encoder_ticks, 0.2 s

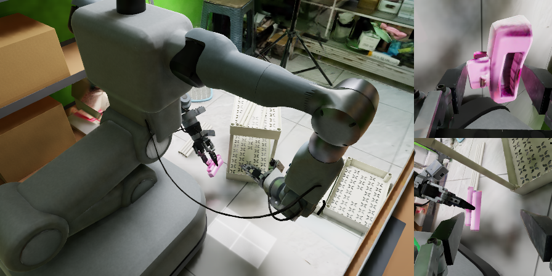R joints -24 -2 -88 97 95 20 -48, 169 -302 228, 40 76 -51, 29 -63 -72, 60. L joints 3 -64 94 -101 -142 -2 -11, 179 -136 143, -13 -68 -72, 1 -73 69, 52. Camera -498 -622 1054, 59 45 -67, 61 -79 0
1774,2026,1047,3152,3131,2277,1506,60,2086,1319,3122,893,438,2025,1918,52

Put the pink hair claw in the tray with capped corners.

1765,2042,1038,3149,3118,2276,1516,61,2134,1302,3084,903,426,1985,1917,10
